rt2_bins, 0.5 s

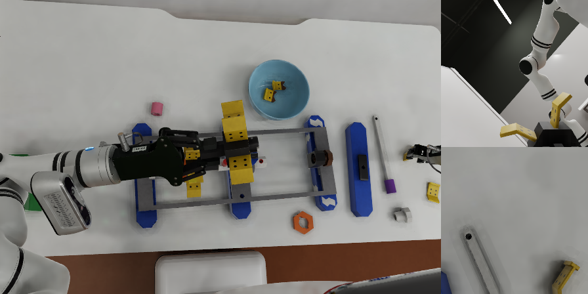R 322 -446 53, 14 -5 -99, -33 -95 1, 23. L 271 118 357, 7 -96 28, -65 -26 -71, 22. Camera 153 197 892, 23 -17 -96, -5 -98 17

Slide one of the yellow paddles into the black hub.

0 132 127 115 128 128 128 149 128 128 128 128 128 128 255
